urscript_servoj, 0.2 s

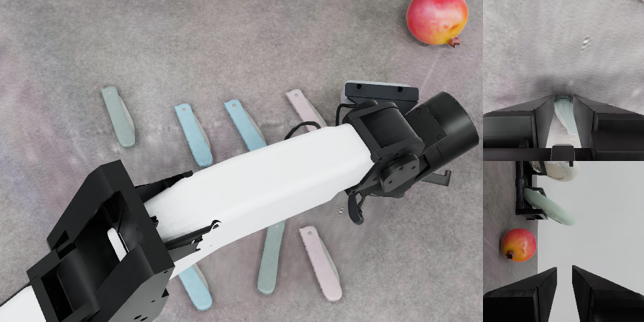R joints -24 100 11 88 -43 90, 344 -319 140, 94 33 -1, 1 -1 100, 16. L joints -62 151 133 -55 -20 -45, 315 -180 13, 41 -10 -90, 24 97 0, 19. Camera 2 -15 723, 41 -2 -91, -1 -100 2
servoj([-0.4183, 1.7507, 0.1986, 1.5312, -0.7531, 1.5721]) # right
rq_move(212) # right
servoj([-1.0845, 2.6343, 2.3292, -0.9639, -0.3468, -0.7898]) # left
rq_move(202) # left

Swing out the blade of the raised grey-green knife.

rq_move(208) # right
servoj([-1.0845, 2.6366, 2.3355, -0.9714, -0.3468, -0.7898]) # left
rq_move(255) # left
